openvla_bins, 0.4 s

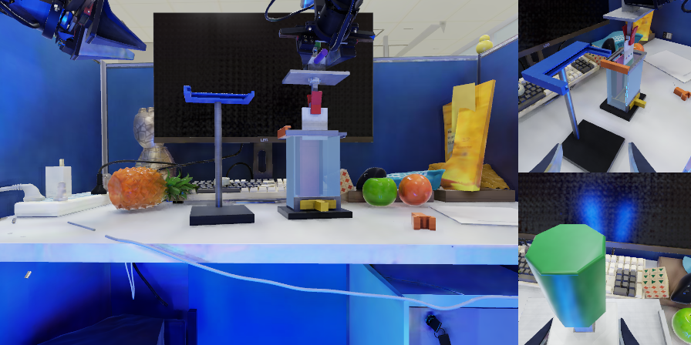R 111 -214 595, -13 34 93, 99 -1 14, 38. L -182 -177 431, 73 20 66, 67 1 -74, 41. Camera 99, -1 -100 -2

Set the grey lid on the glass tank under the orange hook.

129 152 129 129 128 128 79 159 142 145 134 128 121 121
